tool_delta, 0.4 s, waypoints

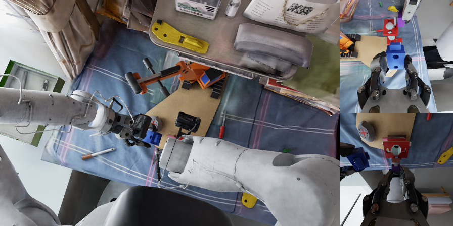R 33 993 27, 1 100 7, 95 1 -32, 21. L -65 1026 88, 79 55 -27, -32 0 -95, 43. Camera 1192, 0 99 16, 100 0 0

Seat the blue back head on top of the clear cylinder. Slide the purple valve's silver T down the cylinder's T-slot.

R499500506501500500479 L500500500500500500457
